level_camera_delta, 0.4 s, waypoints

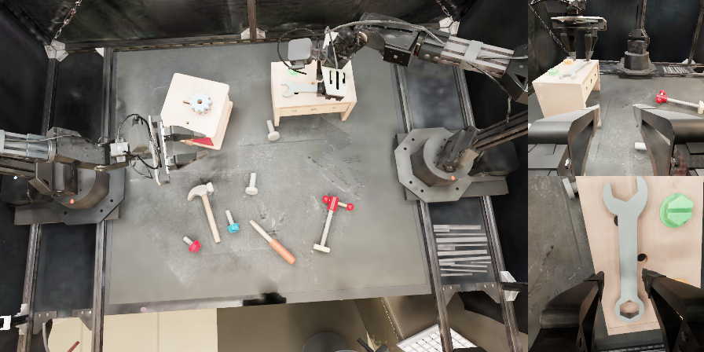R 133 770 405, -24 97 1, 3 0 100, 36. L -142 745 249, 98 12 17, 17 1 -99, 32. Camera 931, 0 97 23, 100 0 0

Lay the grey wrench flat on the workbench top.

R541450480502501502501 L500500500500500500501
